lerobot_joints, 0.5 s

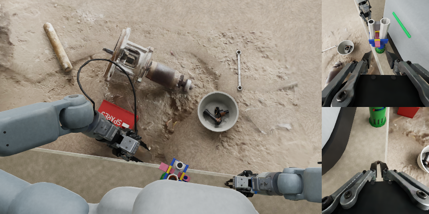R joints -2 34 -113 94 22 9 -2, 142 -202 149, -6 52 -85, 99 12 0, 10. L joints 6 -17 73 -115 -20 -2 43, 188 111 354, -24 -64 -73, -94 34 0, 40. Camera 100 44 1551, 21 3 -98, 14 -99 0
{"right_j1.pos": -2.2, "right_j2.pos": 34.4, "right_j3.pos": -113.2, "right_j4.pos": 93.7, "right_j5.pos": 22.4, "right_j6.pos": 8.9, "right_j7.pos": -2.1, "right_grip.pos": 10, "left_j1.pos": 5.9, "left_j2.pos": -17.1, "left_j3.pos": 72.9, "left_j4.pos": -115.4, "left_j5.pos": -19.7, "left_j6.pos": -2.3, "left_j7.pos": 42.8, "left_grip.pos": 40}

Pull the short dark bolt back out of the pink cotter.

{"right_j1.pos": -3.7, "right_j2.pos": 35.7, "right_j3.pos": -112.7, "right_j4.pos": 91.8, "right_j5.pos": 23.0, "right_j6.pos": 9.6, "right_j7.pos": -1.5, "right_grip.pos": 0, "left_j1.pos": 5.9, "left_j2.pos": -17.1, "left_j3.pos": 72.9, "left_j4.pos": -115.4, "left_j5.pos": -19.7, "left_j6.pos": -2.3, "left_j7.pos": 42.8, "left_grip.pos": 40}
